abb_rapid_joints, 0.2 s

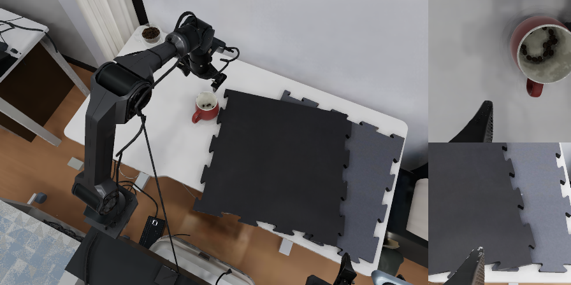R joints 6 1 -26 -5 69 5, 100 -311 357, 75 2 -66, 4 -100 2, 100. L joints -8 125 -100 3 65 -3, 449 241 221, 5 1 -100, -14 -99 -1, 100. Camera 6 -2 964, 33 15 -93, 41 -91 0
T_ROB_R: MoveAbsJ [5.6,1.5,-25.7,-5.0,68.7,4.8], vmax, fine, tool0;
T_ROB_R: g_MoveTo 99.8;
T_ROB_L: MoveAbsJ [-7.6,125.0,-100.3,3.0,65.2,-2.7], vmax, fine, tool0;
T_ROB_L: g_MoveTo 99.8;

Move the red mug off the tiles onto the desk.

T_ROB_L: MoveAbsJ [-8.0,130.0,-103.7,2.2,64.7,-1.9], vmax, fine, tool0;
